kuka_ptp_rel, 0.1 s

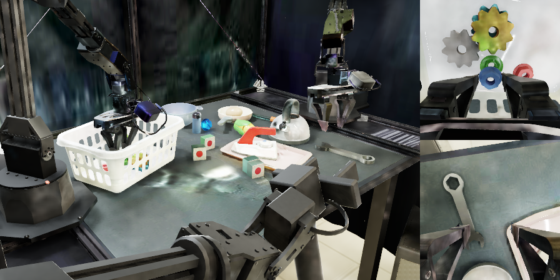R joints 33 -10 42 10 49 -55, -177 -237 93, -20 6 -98, 16 99 3, 51. L joints 29 4 38 -1 51 96, 139 222 35, -5 5 -100, -39 92 7, 30. Camera -720 629 448, 71 -59 -38, -63 -77 0

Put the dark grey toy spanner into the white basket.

R: PTP_REL {A1 1.96, A2 0.72, A3 1.49, A4 -0.25, A5 -1.42, A6 -1.97}
R: GRIP(51.5)
L: PTP_REL {A1 0.01, A2 -0.07, A3 0.12, A4 0.00, A5 -0.03, A6 0.02}
L: GRIP(0.0)
